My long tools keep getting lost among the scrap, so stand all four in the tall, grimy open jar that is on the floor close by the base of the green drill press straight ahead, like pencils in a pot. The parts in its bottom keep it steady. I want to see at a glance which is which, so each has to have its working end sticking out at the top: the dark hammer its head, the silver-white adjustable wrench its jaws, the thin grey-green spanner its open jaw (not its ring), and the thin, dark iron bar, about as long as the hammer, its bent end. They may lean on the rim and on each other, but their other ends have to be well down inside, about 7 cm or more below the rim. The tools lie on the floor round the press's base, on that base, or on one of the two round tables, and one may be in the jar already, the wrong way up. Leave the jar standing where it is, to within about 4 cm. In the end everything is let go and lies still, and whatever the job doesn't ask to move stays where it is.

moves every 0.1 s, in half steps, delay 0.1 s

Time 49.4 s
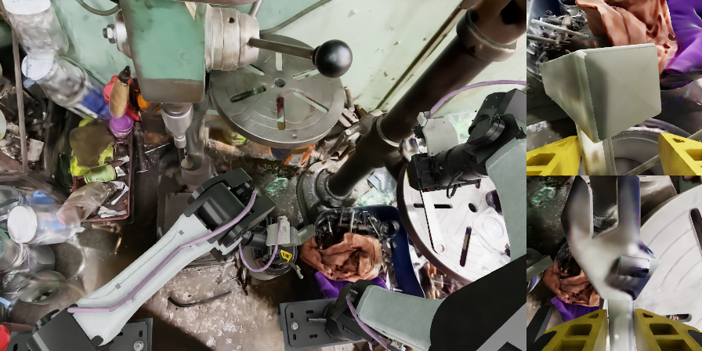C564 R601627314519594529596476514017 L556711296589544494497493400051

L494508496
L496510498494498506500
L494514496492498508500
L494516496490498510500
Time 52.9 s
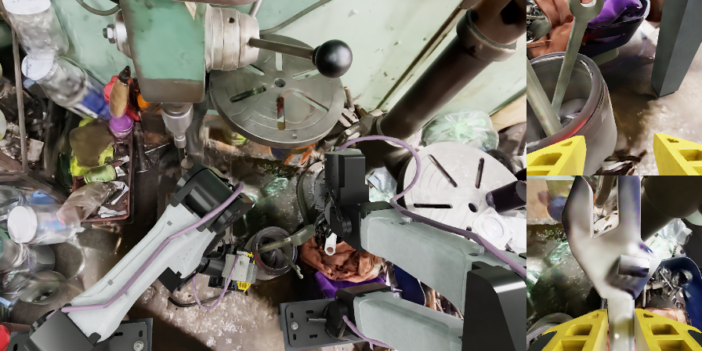C564 R570655316534574557594471481017 L528708275586551490484507402044

R465510510540520500490 L470546461510514498500
R476508507532516500490 L477534469508512496500
R476508505530514497490 L479532471510514496500
R468508506528510495490 L479534473512514495500
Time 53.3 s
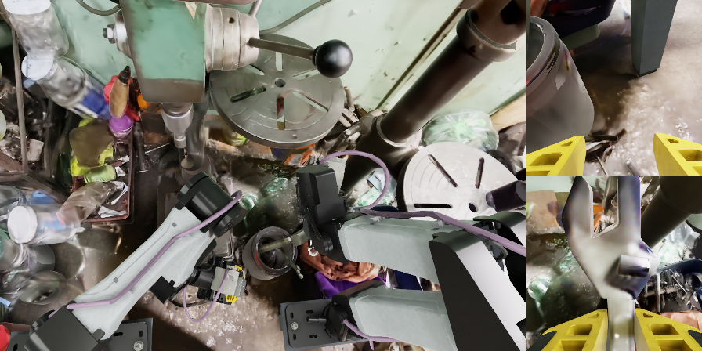C564 R563659315535569564594473477017 L522717269583555487480507402044

R454520498524506493490 L472546467510516496500
R470512499520506495490 L475534469506514498500
R488500503524512497490 L473532469506514498500
R496490510526514497490 L471534469506516498500
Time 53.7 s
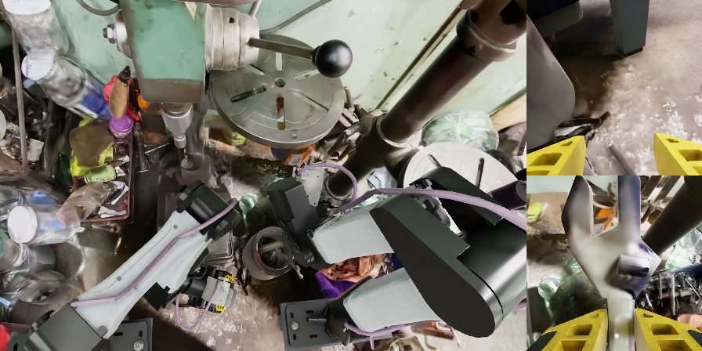C564 R554664314533565568594472481017 L517725264580558485476509403044

R496496508524512493490 L458550460504516500500
R498496504520510493490 L464540460502516500500
R496494506520510493490 L458536464500514500500
R492492510522510495490 L453534470500512500500
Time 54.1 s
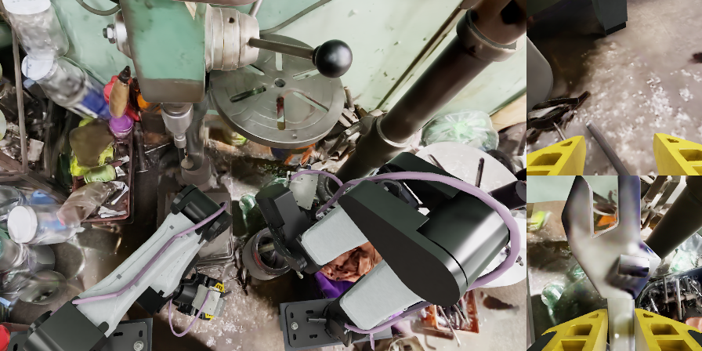C564 R552666314534561571594472479017 L512733260578561483472509404044

R488496507522508493490 L443540469500508502500
R488498509524510493490 L432540467498506506500
R492496510526510493490 L427534468496504506500
R493494512528512493490 L445518475496506504500
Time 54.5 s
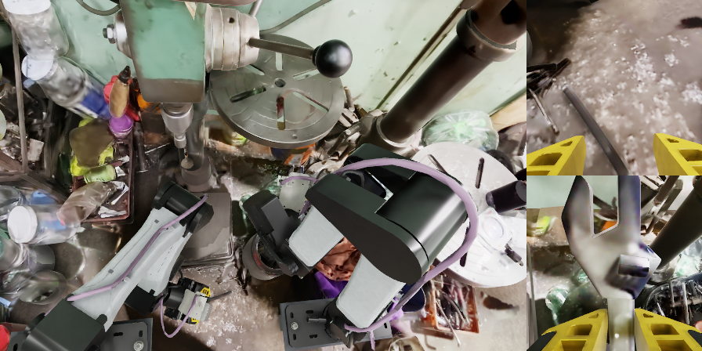C564 R548668314534557575594472478017 L501740258574565484472508404044

R496492510528512493490 L463506476496510502500
R496492510528512493490 L475498471496514502500
R496492508528512493490 L479496475496512502500
R498496504526510491490 L479496487496508502500
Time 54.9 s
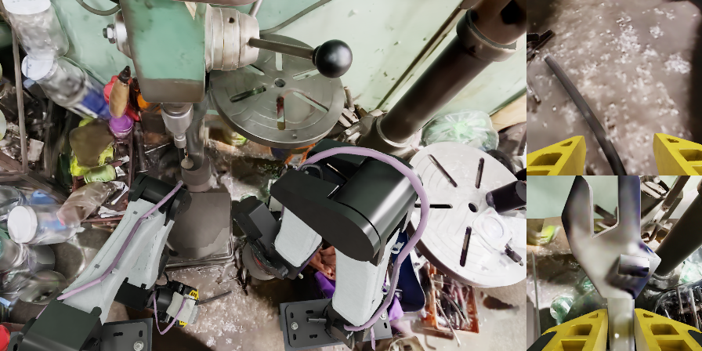C564 R545670315535551579593473476017 L494743256572568483471506404044

R500500502527510489490 L476496493498506504500
R504502500525510489490 L476490501498508506500
R504502498525510489490 L476486507498510508500
R504500498525510489490 L475480511496510508500
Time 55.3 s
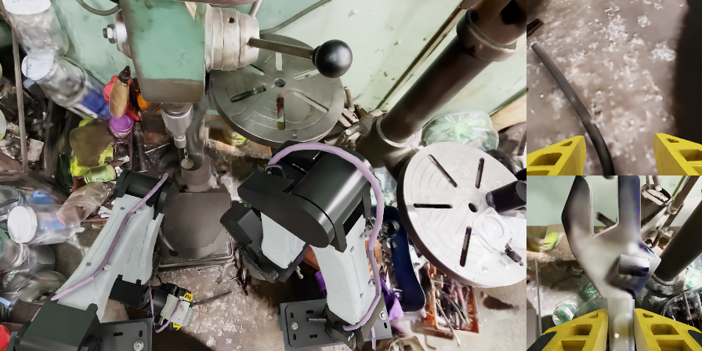C564 R542673315535546582593472475017 L490743254570569481471504404044

R504502496523508489490 L474478505494510510500
R512496497521510489490 L480482491492510508500
R518490495516510491490 L487490485492510506500
R522484497514510491490 L491498486492508504500
